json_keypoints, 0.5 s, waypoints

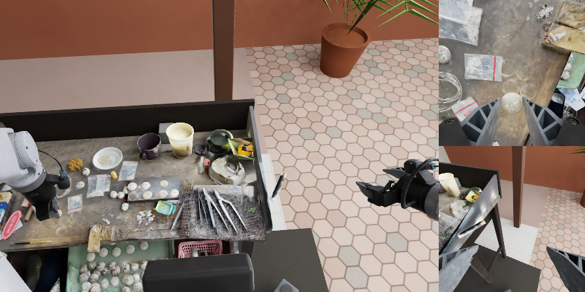R 351 -404 200, 76 30 -58, 36 -93 -2, 82. L 402 410 55, 0 0 -100, -95 -30 0, 27. Camera -37 -15 822, 64 -4 -77, -7 -100 -1
{"right": {"points": [260.1, -440.0, 269.6, 333.1, -356.2, 201.2, 369.5, -451.6, 199.6]}, "left": {"points": [401.9, 409.3, 175.4, 379.3, 402.8, 55.5, 423.7, 417.0, 55.4]}}

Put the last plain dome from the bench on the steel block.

{"left": {"points": [442.7, 270.8, 181.2, 430.7, 257.3, 61.3, 454.1, 282.8, 61.1]}}
